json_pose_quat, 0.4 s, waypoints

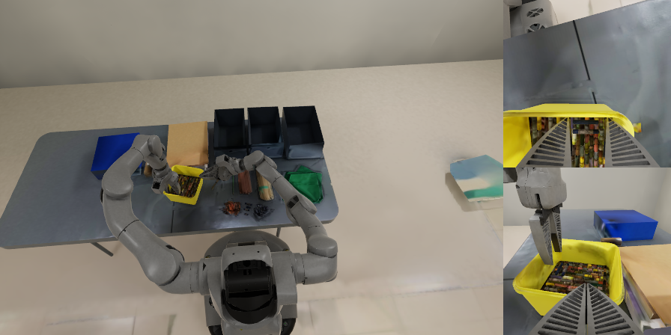R 592 211 124, 8 89 -45, 100 -9 1, 0. L 523 360 98, 1 1 -100, 25 97 1, 47. Camera -184 -6 1325, 56 -3 -83, -7 -100 -1
{"right": {"position": [0.592, 0.211, 0.124], "rotation": [0.351, -0.627, -0.577, -0.389], "gripper": 0.000}, "left": {"position": [0.523, 0.360, 0.098], "rotation": [0.003, 0.126, 0.992, 0.003], "gripper": 0.047}}

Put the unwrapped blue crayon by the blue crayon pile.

{"left": {"position": [0.532, 0.354, 0.062], "rotation": [0.012, 0.127, 0.992, -0.001], "gripper": 0.049}}
